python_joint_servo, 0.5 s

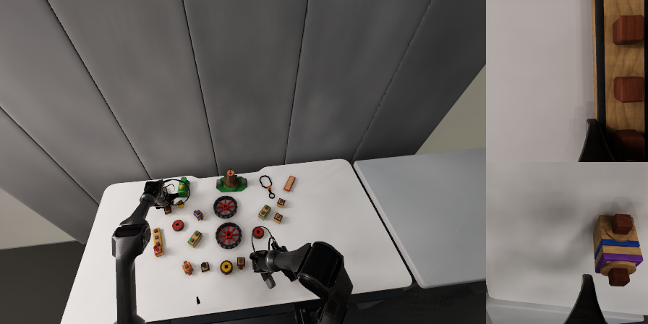R joints 49 103 -38 -40 59 -30, 203 -235 72, 19 -56 -81, 94 33 0, 45. L joints -1 141 -118 8 52 -22, 544 297 16, 24 7 -97, 28 -96 0, 31. Camera -75 -47 1007, 65 -4 -76, -9 -100 -3
right.servo_j([0.863, 1.803, -0.670, -0.704, 1.022, -0.516])
right.gripper.move(0.045)
left.servo_j([-0.024, 2.469, -2.054, 0.133, 0.910, -0.386])
left.gripper.move(0.031)

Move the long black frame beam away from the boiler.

left.servo_j([0.030, 2.211, -1.861, 0.109, 0.961, -0.324])
left.gripper.move(0.000)
